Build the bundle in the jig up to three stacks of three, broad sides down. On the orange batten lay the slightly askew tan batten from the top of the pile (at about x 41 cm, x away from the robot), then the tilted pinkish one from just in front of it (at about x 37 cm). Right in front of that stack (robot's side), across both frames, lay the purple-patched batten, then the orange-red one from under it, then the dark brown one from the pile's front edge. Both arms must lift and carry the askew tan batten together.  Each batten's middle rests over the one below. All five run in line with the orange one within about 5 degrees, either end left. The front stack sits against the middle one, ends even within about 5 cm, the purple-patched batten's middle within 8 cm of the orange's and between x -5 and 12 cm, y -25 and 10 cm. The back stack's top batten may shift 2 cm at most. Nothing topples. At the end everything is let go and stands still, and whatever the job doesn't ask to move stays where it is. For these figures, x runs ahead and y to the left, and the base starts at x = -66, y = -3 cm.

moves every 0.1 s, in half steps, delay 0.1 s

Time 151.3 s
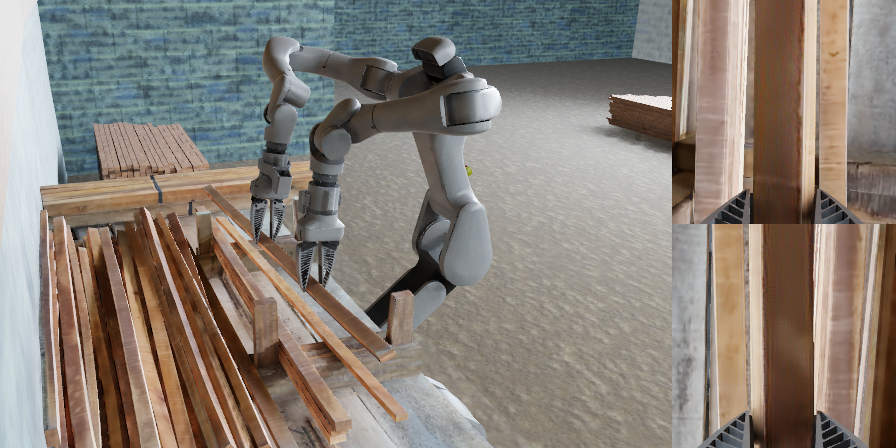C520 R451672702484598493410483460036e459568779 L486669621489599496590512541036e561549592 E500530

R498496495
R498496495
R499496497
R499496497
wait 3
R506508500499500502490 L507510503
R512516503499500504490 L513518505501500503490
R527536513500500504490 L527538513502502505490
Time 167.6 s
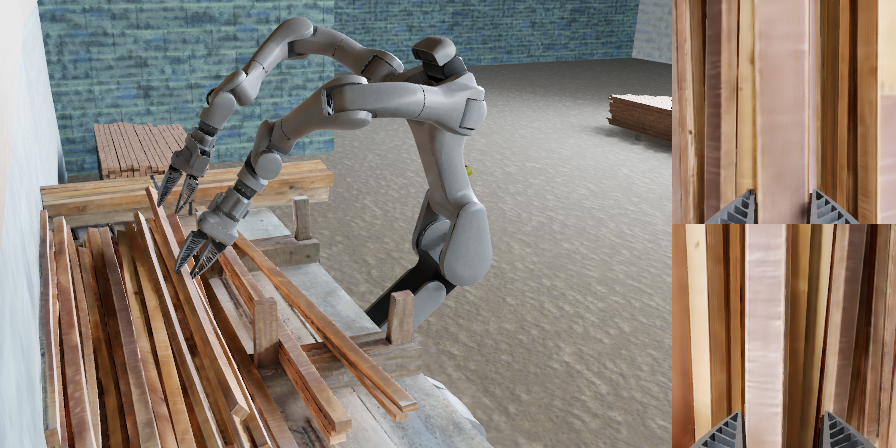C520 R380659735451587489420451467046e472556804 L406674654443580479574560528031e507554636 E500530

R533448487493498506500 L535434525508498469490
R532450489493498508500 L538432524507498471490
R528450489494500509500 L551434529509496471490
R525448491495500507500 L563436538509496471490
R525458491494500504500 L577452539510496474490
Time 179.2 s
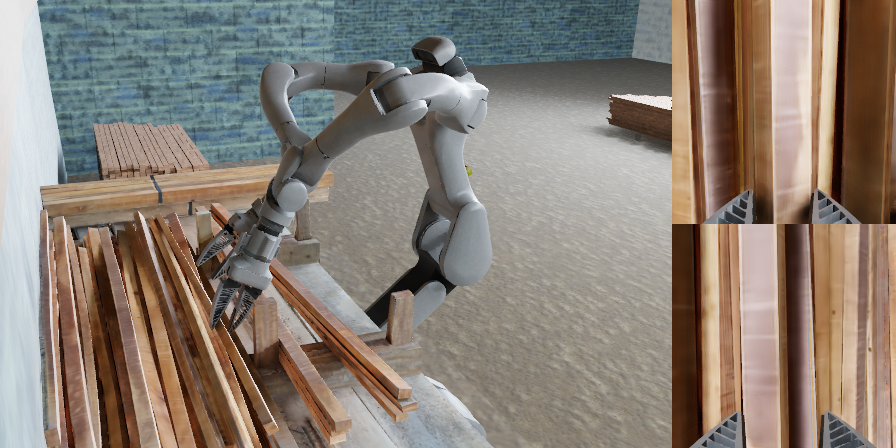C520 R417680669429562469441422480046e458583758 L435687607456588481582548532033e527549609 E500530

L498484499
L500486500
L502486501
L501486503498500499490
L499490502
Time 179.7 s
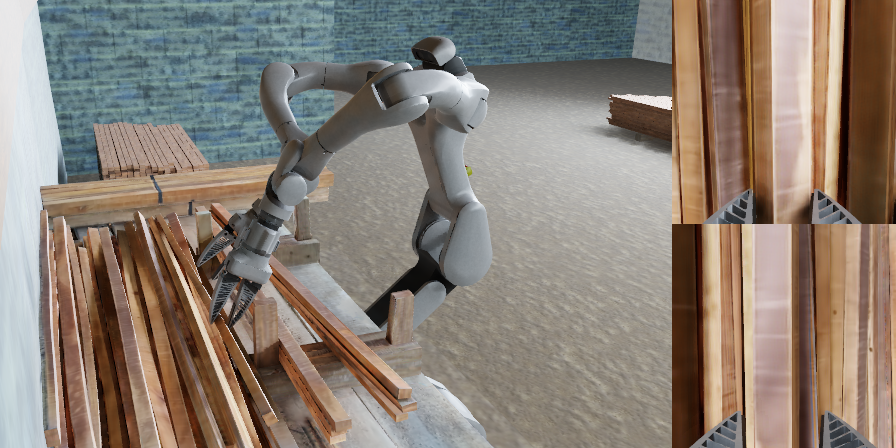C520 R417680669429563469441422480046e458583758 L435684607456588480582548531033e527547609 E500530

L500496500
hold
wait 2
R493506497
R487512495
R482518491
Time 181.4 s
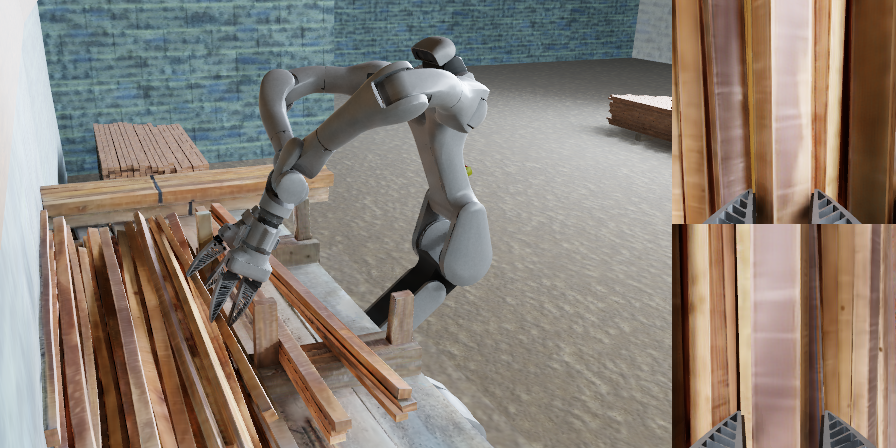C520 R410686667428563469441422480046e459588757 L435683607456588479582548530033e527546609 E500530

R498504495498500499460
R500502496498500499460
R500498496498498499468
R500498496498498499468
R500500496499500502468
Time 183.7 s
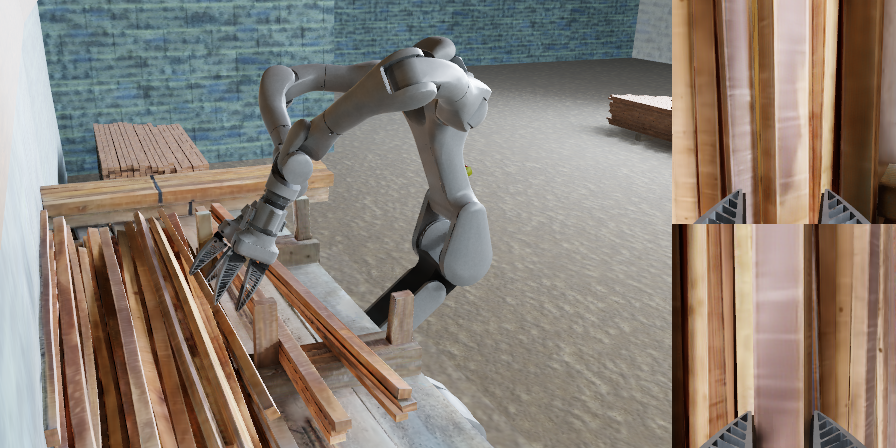C520 R411682667431566471438425478033e459582757 L439670610457588479582547531046e534537610 E500530

R507450509511500483490 L499422508502500494500
R500444511513500477490 L492426510505500493500e520468508
R497444512513498473490 L490434513506500491500e513476510
R490436509511498472490 L493444506504500489500
R489438511511500468490 L493448508504500489500
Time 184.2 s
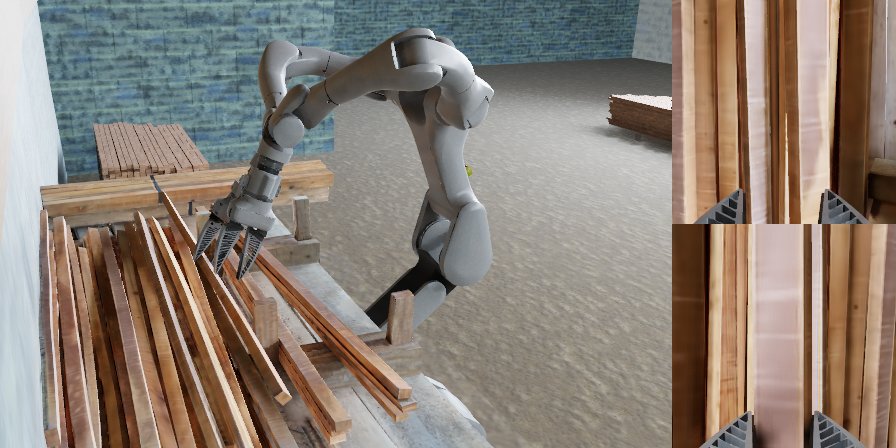C520 R414673670447582478424443470033e459567757 L440656613464592483586539533046e538530612 E500530

R494440515513500466490 L488446515506502490500
R503438514512498468490 L488446515507502488500
R523440518512496468490 L487448512504502489500
R538442523512496468490 L487450510504502489500
R559458532512498470490 L491466512506502490500
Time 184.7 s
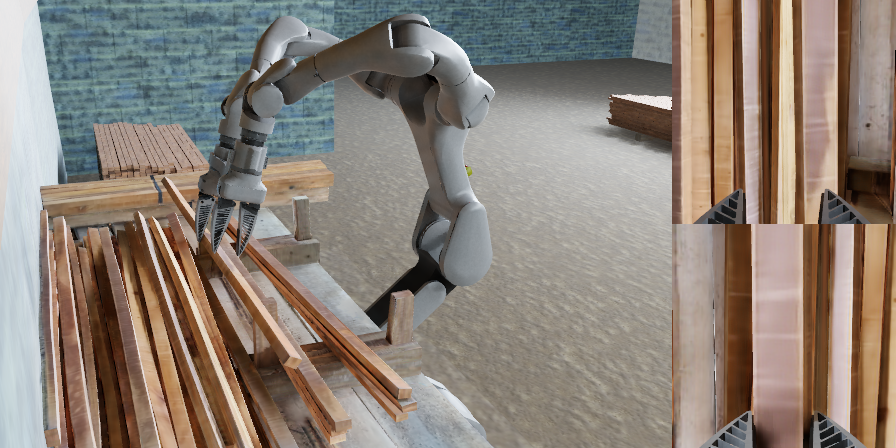C520 R419660675476596488411474463033e462551757 L439644617476596489590526535046e535525619 E500530

R575474540514498471490 L489478511506502490500
R588502545511496477490e500498517 L494494509504502489500
R590518544507496481490e494510528 L495504507504502491500
R596538546506500485490 L496506505502502494500
R593546543506500490490 L495504502501502496500
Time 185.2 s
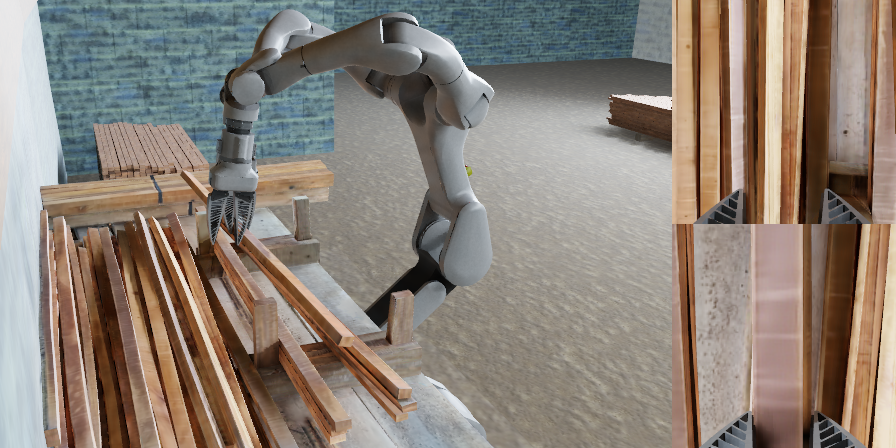C520 R439658684497600497409496459033e463548760 L438640619485599494592516536046e531525624 E500530

R590548539505500493490 L497500501
R586548538504500495490 L498498499
R582548537504500495490 L498496499501502498500
R579546535504500495490e489534511 L498496499
R560534528e493524508 L497498497
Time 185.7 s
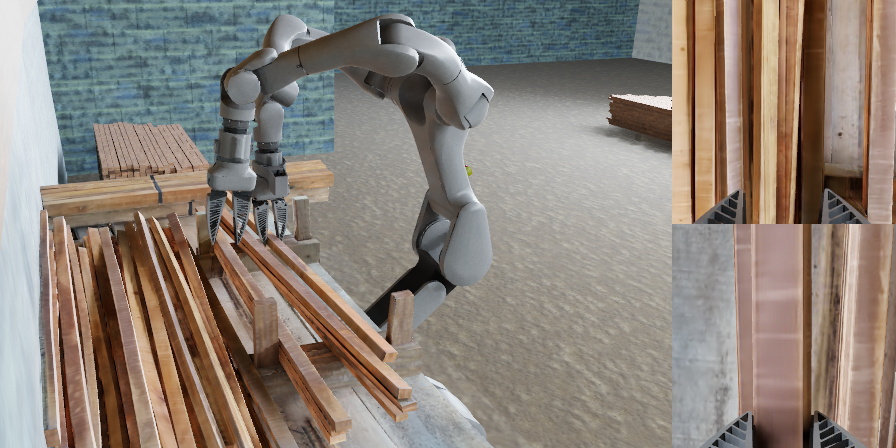C520 R459670692500600499409500459033e461552764 L438640620487599495592514536046e529525625 E500530

R544526524
R523512513
R513506510
R509502506
R509500506
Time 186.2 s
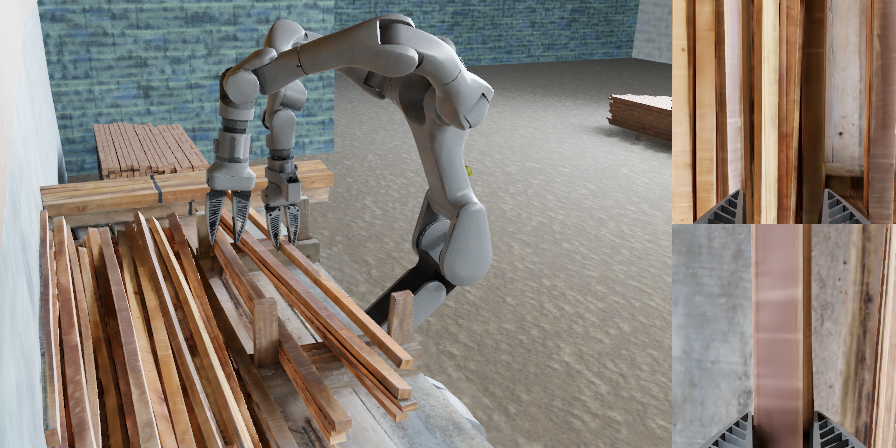C520 R465674695501600500409501459033e460555765 L438640620487599495592514536046e529526625 E500530

R507500505
R507500503
R507500503
R504500501
hold
hold
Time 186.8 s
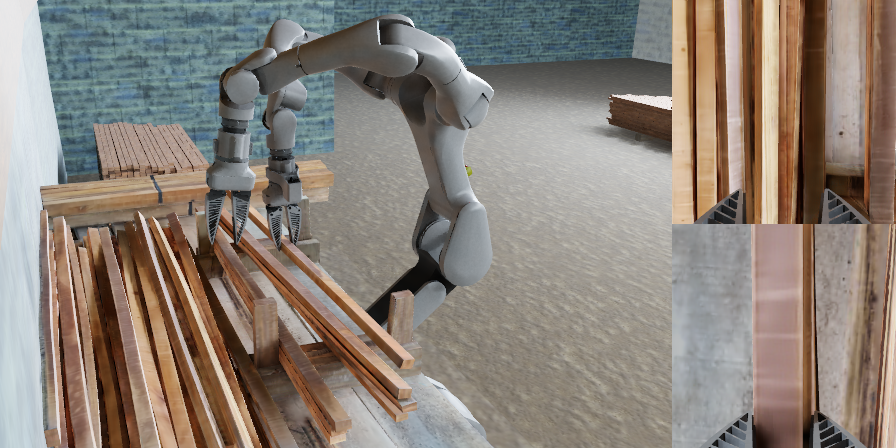C520 R466674696502600500409502459033e460556765 L438640620487599495592514536046e529526625 E500530

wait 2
R511508504501500498490
R524516509
R540530518501500496490
R550540522503498497490e498510493
R540532518e500500489
R530544512
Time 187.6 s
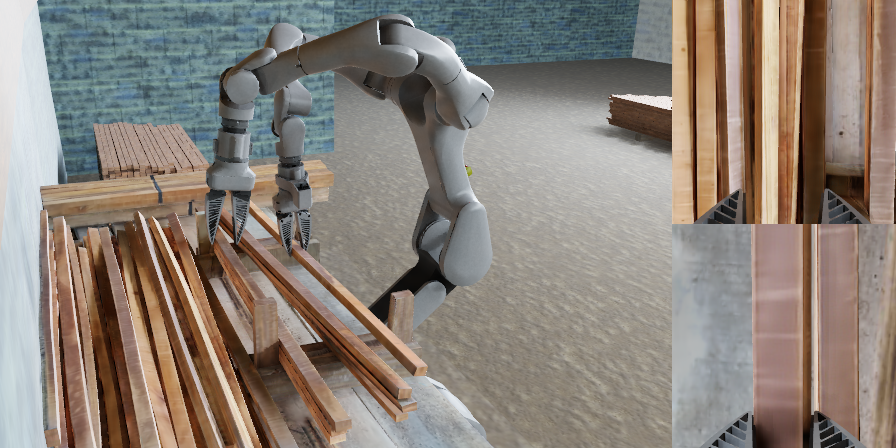C520 R476681700504600502409505459033e460559764 L438640620487599495592514536046e529526625 E500530

R521556506501500498490
R524554509
R513548505
R504546501
R502542501
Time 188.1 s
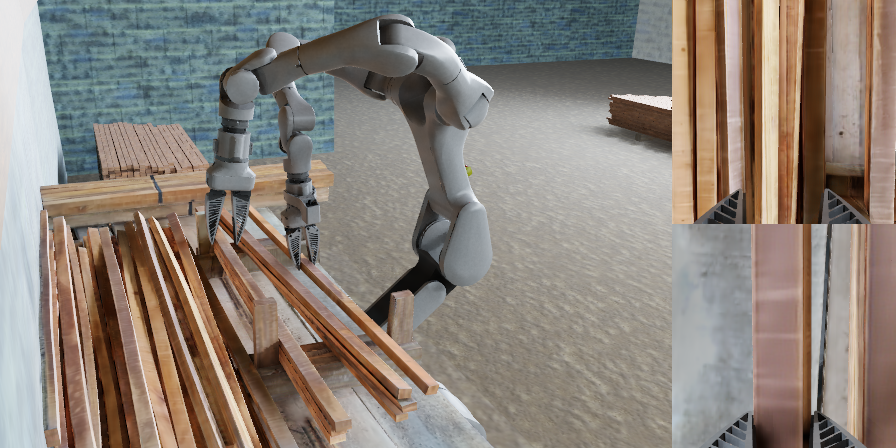C520 R479692701505600503409506459033e459565762 L438640620487599495592514536046e529526625 E500530

R499532497
R496526499
R494522498
R496520499
R496516499
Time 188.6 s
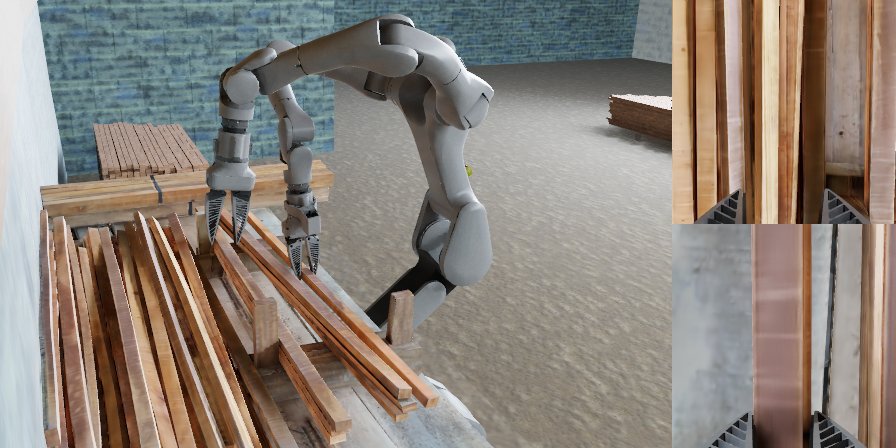C520 R479698701506600503409506459033e458569761 L438640620487599495592514536046e529526625 E500530

R494514498
R494512498
R494514500
R494512500
R494510498
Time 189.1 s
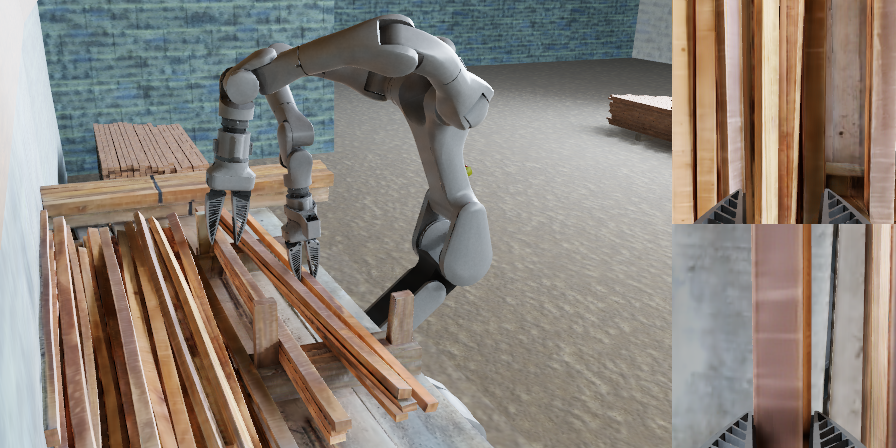C520 R479700701506600503409506459033e458571760 L438640620487599495592514536046e529526625 E500530

R494510498
R496508500499500502514
R496504500499500502508
R498502499500500500508
hold
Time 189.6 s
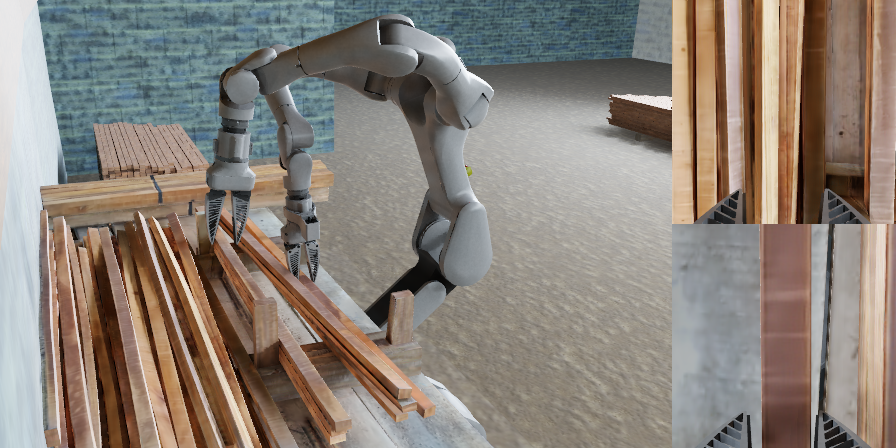C520 R478701701505600503409506459040e458571760 L438640620487599495592514536046e529526625 E500530

hold
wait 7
R500492500
R500484500
R497464503 L499502504
R495448507 L498504506
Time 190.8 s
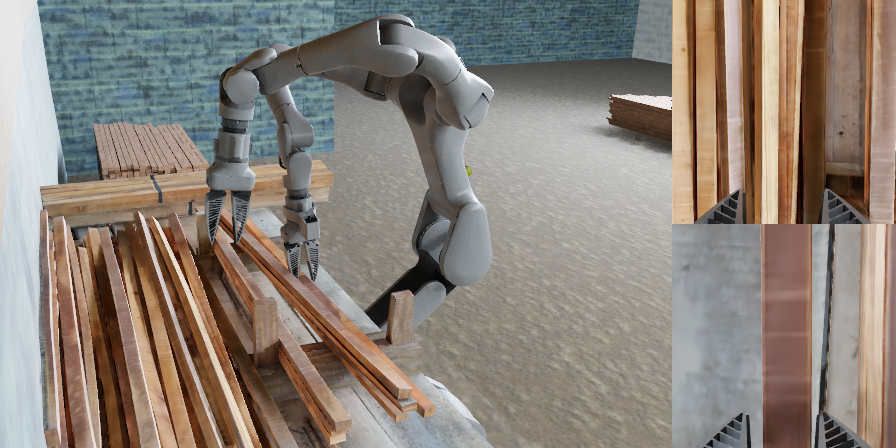C520 R478700701505600503409506459040e458570761 L438640620487599495592514536046e529526625 E500530

R483432517 L495512513
R475424527 L489518522501500498500
R449430532499502504500 L487530534
R433440538500504506500 L486538542503500499500
R417460543500504506500 L484546547503500499500
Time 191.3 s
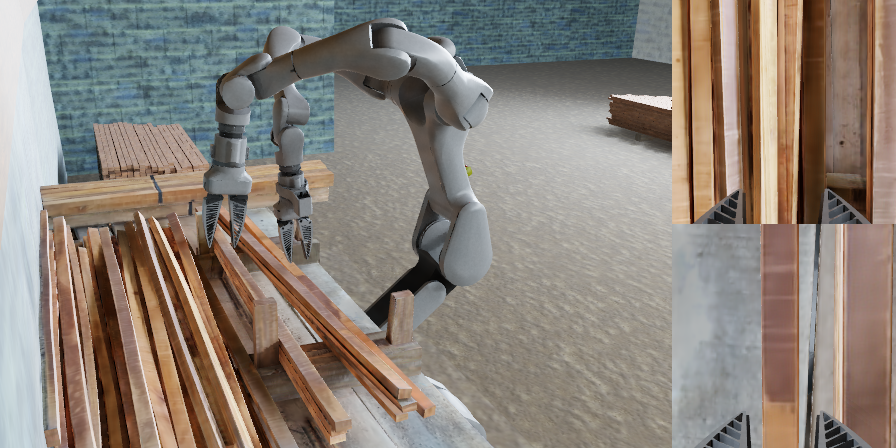C520 R472685707505600503409506460040e460559770 L435644624487599495593513535046e525528627 E500530

R403474539498504506500 L483552549503500497500
R398484535497506503500 L481554553
R397486533499506504500 L481556555503502497500
R394486534499504504500 L483556555
R394486534498504506500e507508537 L483556555503500497500
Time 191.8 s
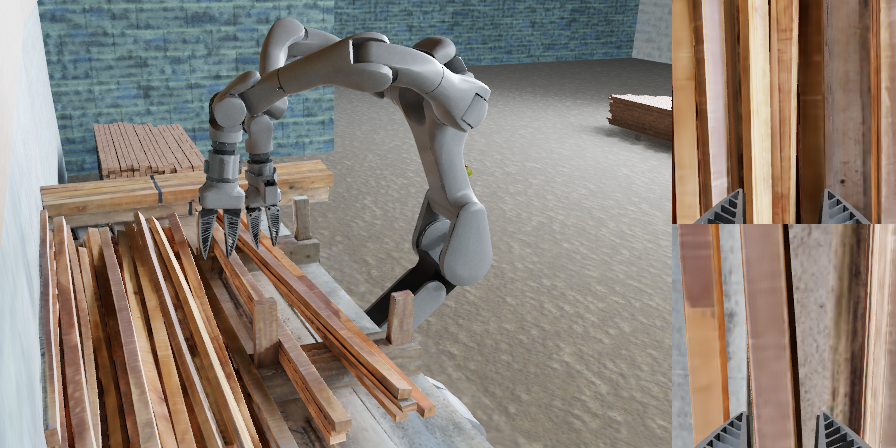C520 R448681718502600503407503462040e462555782 L430656637489599497594512533046e516536632 E500530

R394486534496504505500e506514534 L481554555503500497500
R400492536497504503500 L481554555
R402494537 L483554555503502497500
R401496534499504504500 L483554555
R408506533499504504500 L483552554503502497500
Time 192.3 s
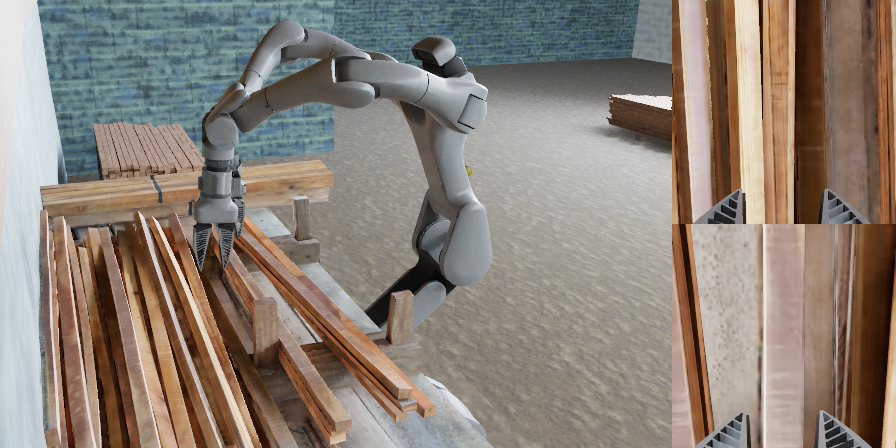C520 R421679727498600502407499464040e463558788 L424669649490600499594509533046e508546640 E500530

R415514531499504502500 L483550554e476550527
R422522530499504502500e490546494 L485548550503502499500e479550526
R424528528e490550492 L490550543503500497500
R433532523499502502500 L487544540
R434528521 L485540544503502499500
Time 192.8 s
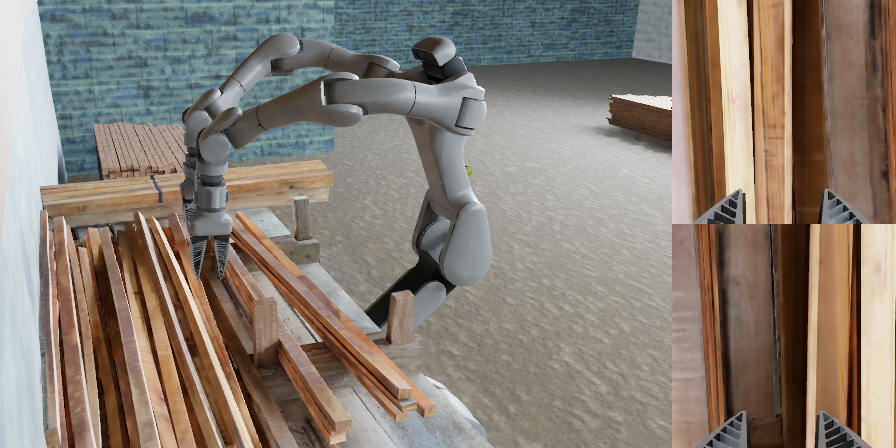C520 R399683736495600502406496467040e461566786 L420681660491600502594508532046e502557648 E500530

R453520511499502502500 L491530535
R467514507 L494522528
R485506500 L496510516
R495502496 L499504508
R500498494
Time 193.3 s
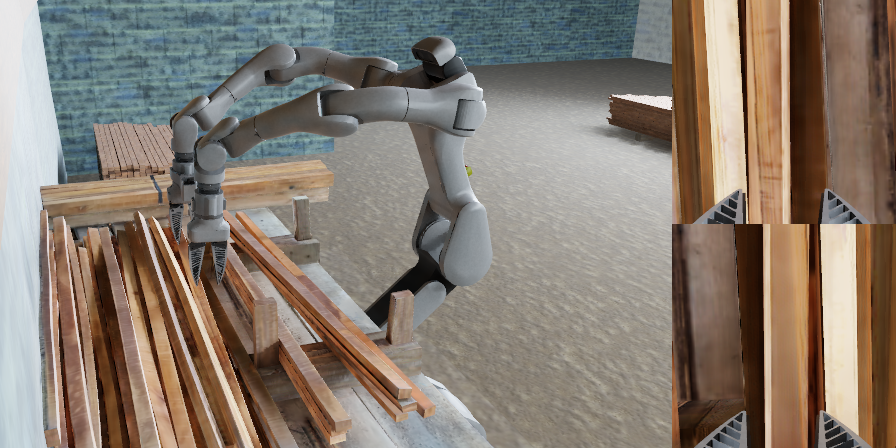C520 R390687739494600502405495468040e460572783 L418686666492600503595507531046e500563654 E500530

R498496493
R498496493
R498496493
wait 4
R500508500
R498518499
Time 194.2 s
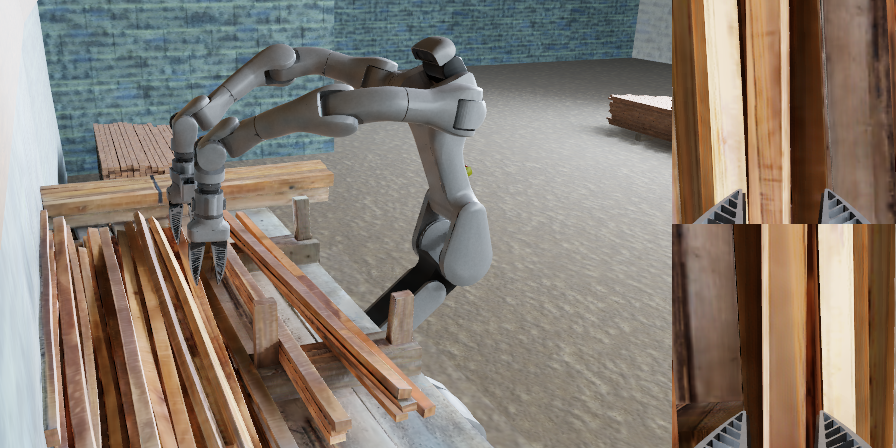C520 R390687739494600501405495468040e460573783 L418686666492600503595507531046e500563654 E500530

R496530499 L502498501
R496538499498500499500
R498536499
R500530500
R501524498 L498498499500500500500
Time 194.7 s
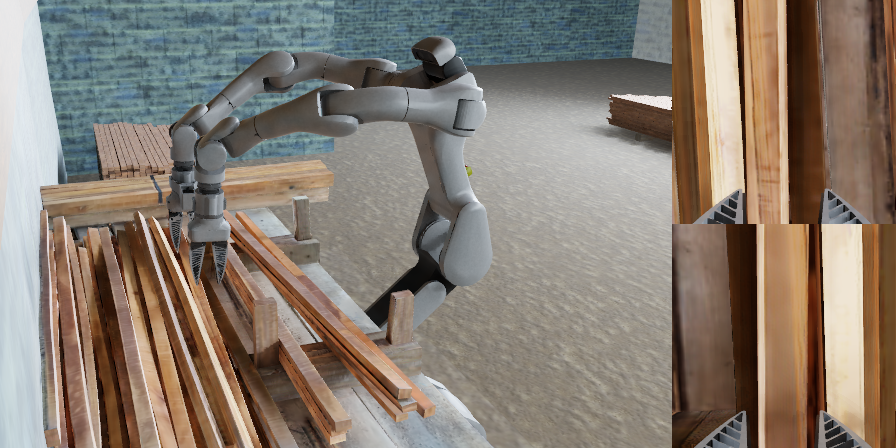C520 R389694739495600501405495468040e459577781 L418686667492600503595507531046e500563654 E500530

R501520498
R499514497
R499512497
R499510497
R501506498
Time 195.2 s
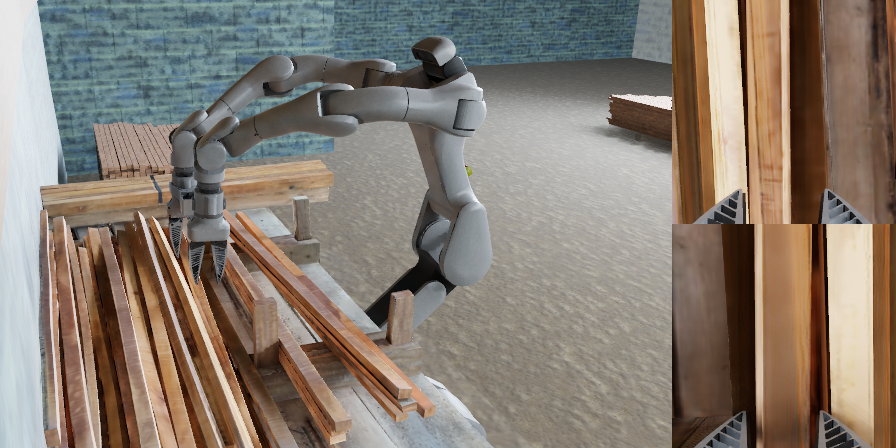C520 R389698739495600501405495468040e459580780 L418686667492600503595507531046e500563654 E500530

hold
hold
R501502498499500502460
R501502498499500502460
R500500500500500500469
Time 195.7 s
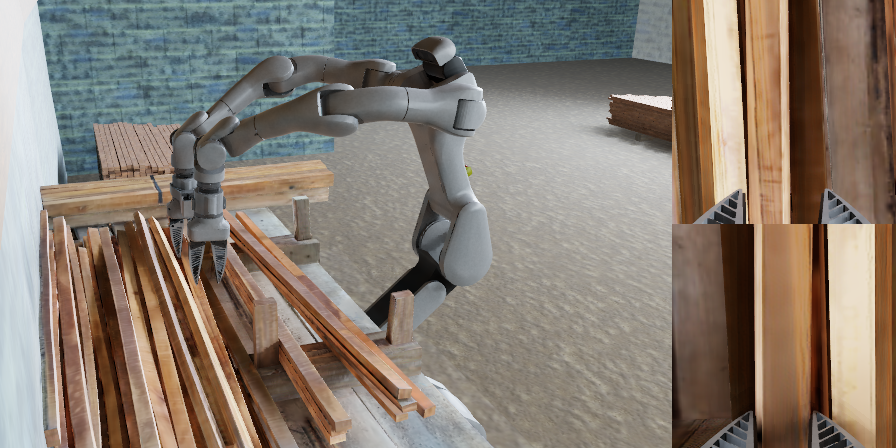C520 R389698738494600501406495468032e459580780 L418686667492600503595507531046e500563654 E500530

R499500502500500500469
R499500502500500500469
R502496501
R506492502
R511482504502502501490
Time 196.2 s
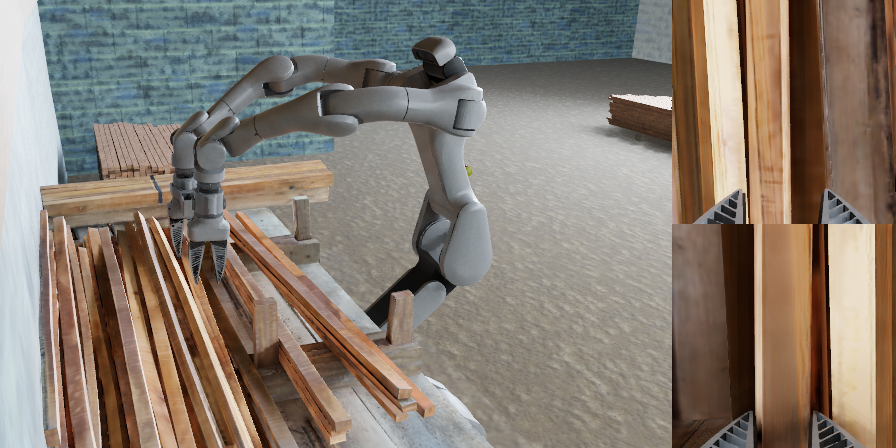C520 R390698738494600500406495467032e460579781 L418686667492600503595507531046e500563654 E500530

R510476506
R507480505
R507482505502502501490
R507484505
R505484504504502501490
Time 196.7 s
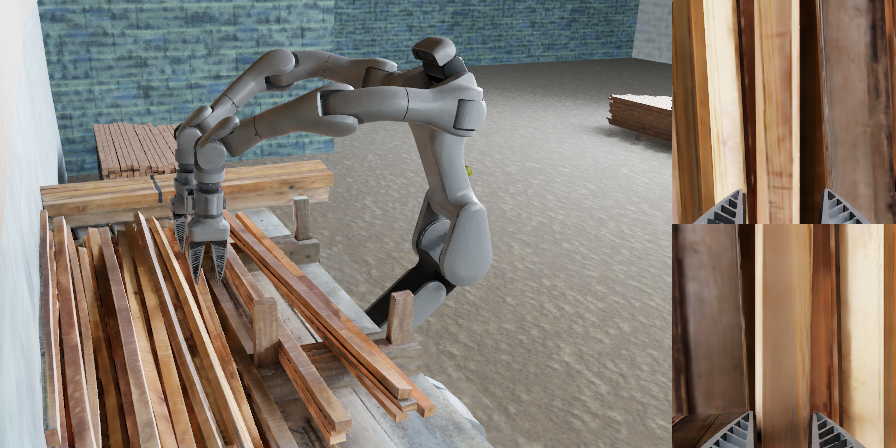C520 R392694739494600502405495468032e460575783 L418686667492600503595507531046e500563654 E500530

R504486506
R502488505
R503490503
R505490504
R505490504
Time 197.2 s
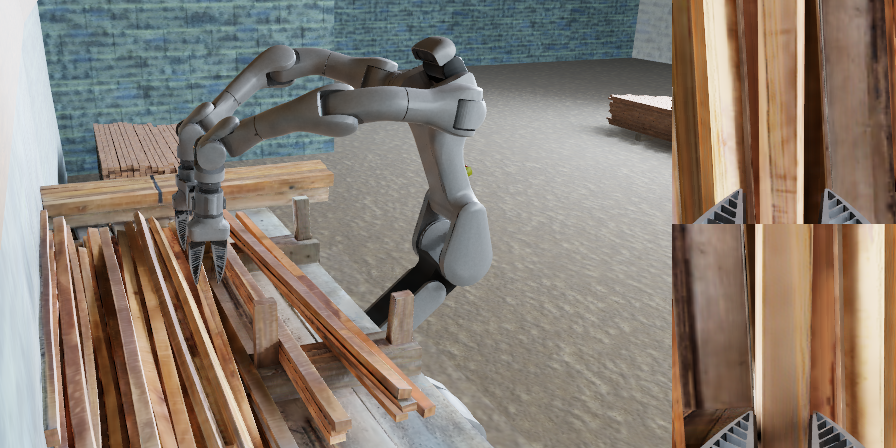C520 R393691739493600503405495468032e460573784 L418686667492600503595507531046e500563654 E500530

R500494504
R499496504
R500498504
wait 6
L500508500
L498518499
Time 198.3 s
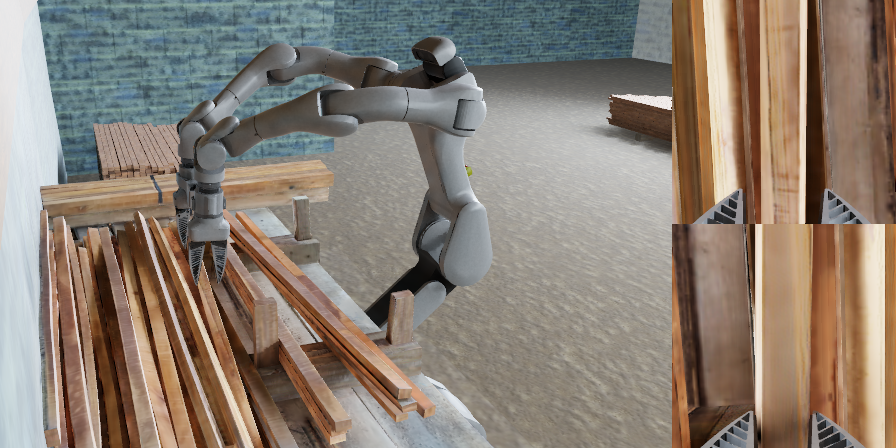C520 R394690740493600503405494469031e460572785 L418686667492600503595507531046e500564654 E500530

L498526499502502501500
L498528499
L497526497
L497518497
L497514501
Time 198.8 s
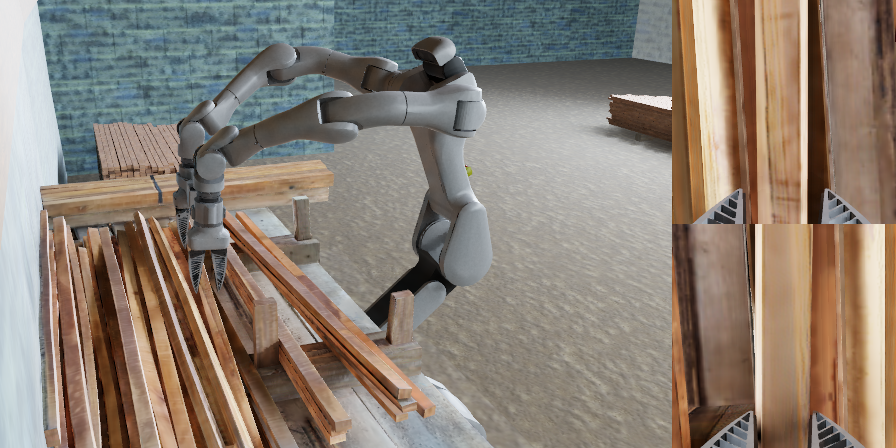C520 R394690740493600503405495469031e460572785 L417692666492600504595506530046e500568655 E500530

L497512501
L497512501
L498512499
L498510499
L498508499
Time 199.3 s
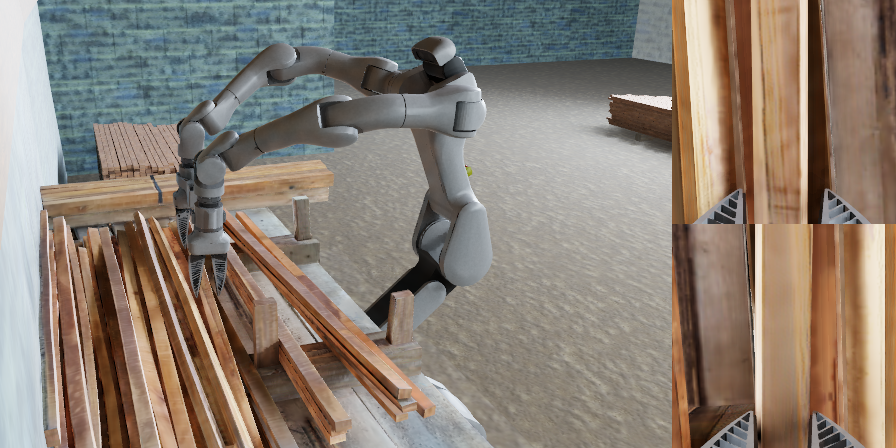C520 R394690740493600503405495469031e460572785 L417695667492600504595506530046e499570656 E500530

L497508501
L497506501500500500460
L498502499500500500460
L500500500500500500469
L500500500500500500468
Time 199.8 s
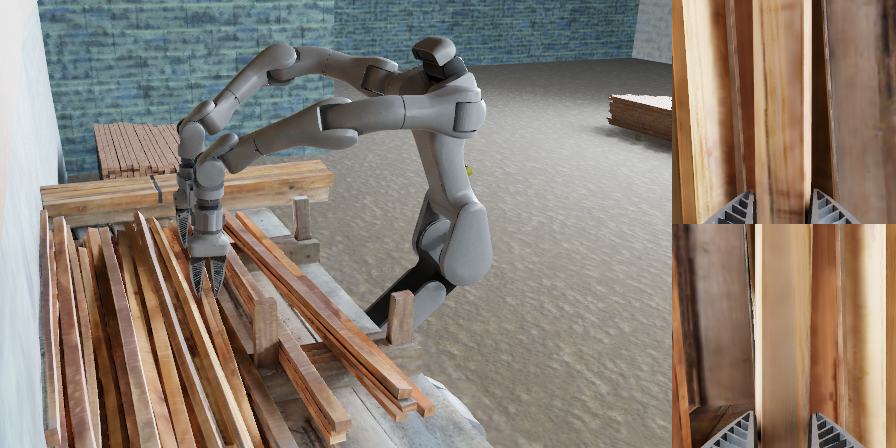C520 R394691740493600503405495469031e460572784 L417696667492600504595507530032e499571657 E500530

L500500500500500500468
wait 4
R498500499502502501517
R498500499502502501517
R498500499500500500516
hold
hold
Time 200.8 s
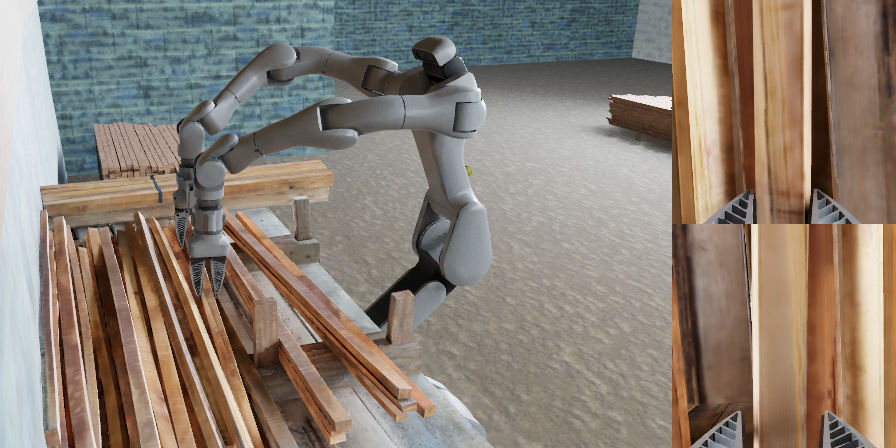C520 R393690740493600504405494469046e460572784 L417696666492600504595506530032e499571657 E500530

hold
hold
R503492499
R503482499 L502496501
R503460499 L504490501
R502446501 L502484501500496500490
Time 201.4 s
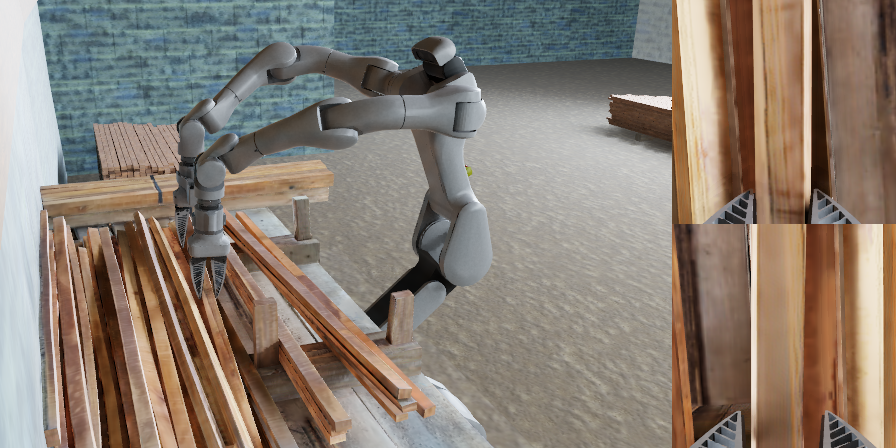C520 R394688739494600504405495469046e461570785 L417696667492600504595506529032e499571656 E500530

R498434499 L502470501497494501490
R499430497 L502458501496496500490
R498424493499500502500 L498434499493498502490
R499420491499500504500 L496420500490498503490
R499410487496498505500 L493404506492498505490
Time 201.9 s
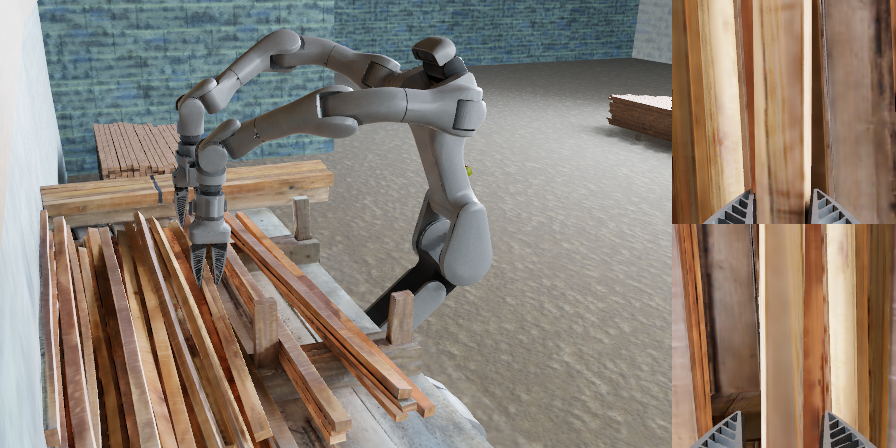C520 R395672738493600503405495468046e462562786 L418686667491600500595508531032e500563656 E500530

R498402482496498505500 L492396505493498508490
R497398481496498505500 L500392504494496509490e521428480
R498398478496498505500 L507392505494494509490e525430473
R498414478494498504500 L532412506494492509490
R499430480494498504500 L554430515494490509490
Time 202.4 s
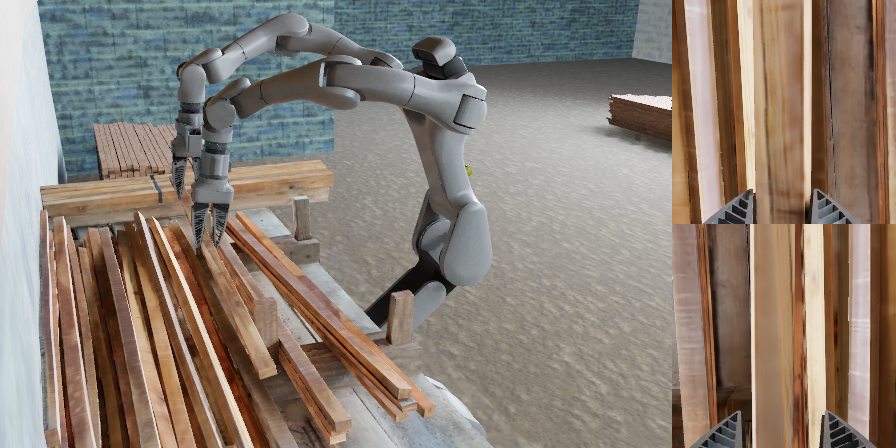C520 R395649734490600500406491467046e465552788 L419662670485599495593516532032e505547652 E500530

R503454482496498505500 L580460525495492507490
R503472482496496505500 L589482526495492507490
R501486487 L598510525497492503490
R500490489 L597532521496494500490e504508467
R501492492e508480497 L594548517e505500487
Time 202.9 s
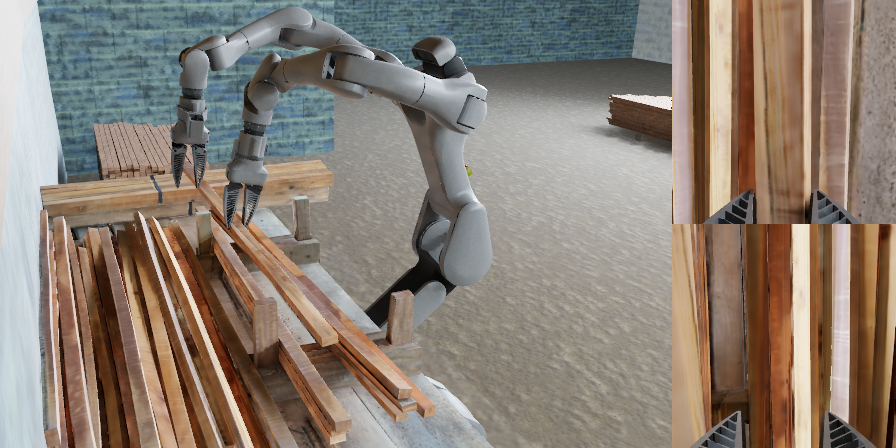C520 R396642731488599497407488465046e467548789 L439655680480598491590522537032e510540641 E500530

R500492494497500501500e508478497 L580540521497498501490
R495488496 L572540519
R497490497 L574546520
R498494499 L570544525502500501490e509476516
R498496499 L564538527e512464524
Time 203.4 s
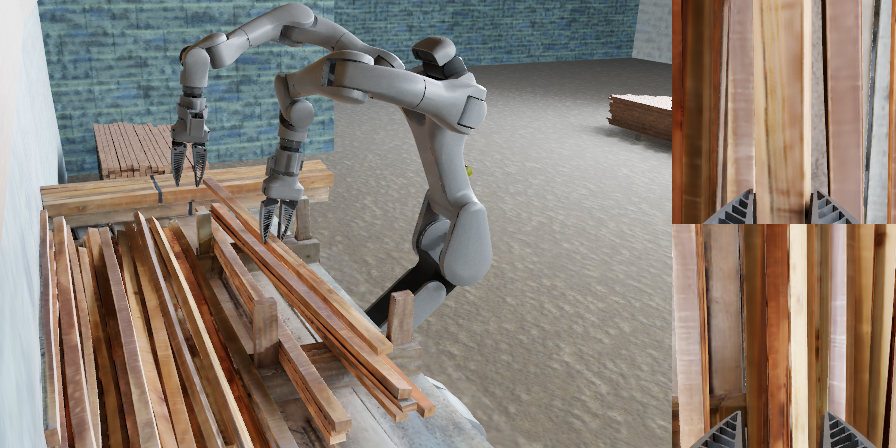C520 R396640729487599496407487465046e468545788 L462669686481598490589521539032e510541640 E500530

R500496500e507484498 L540518524
Re508480497 L526512515
R497492497 L515508506
R497494497 L507504503e505488510
R498496499 Le505488508
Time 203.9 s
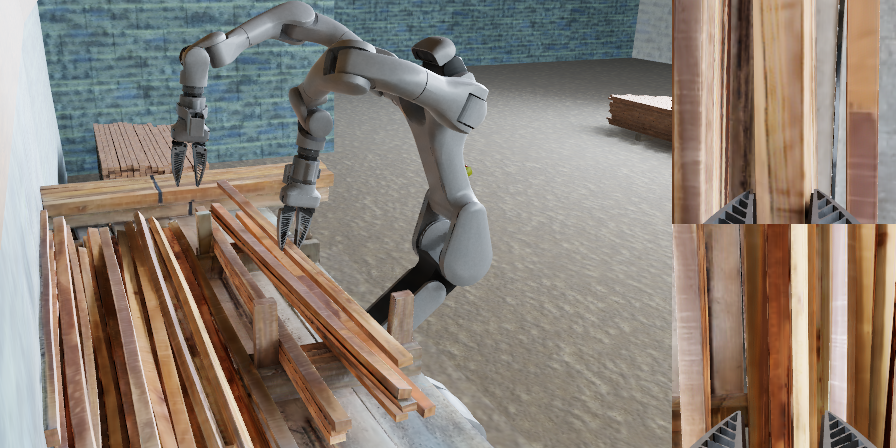C520 R396640729488599496407487466046e468543788 L468673689479597491589523539032e511538643 E500530

hold
hold
hold
hold
hold
